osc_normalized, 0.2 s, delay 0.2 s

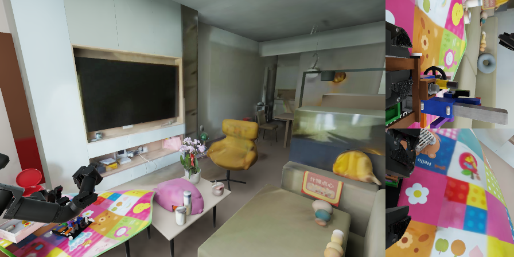R 515 -18 238, 35 38 -86, 27 -92 -30, 46. L 457 73 84, 7 -96 -26, -100 -8 3, 18. Camera -243 -1218 1021, 89 39 -24, 41 -91 0

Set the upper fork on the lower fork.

[0.000, 0.000, 0.000, 0.000, 0.000, 0.000, -0.12, -0.002, -0.001, -0.011, 0.000, 0.000, 0.000, 1.00]
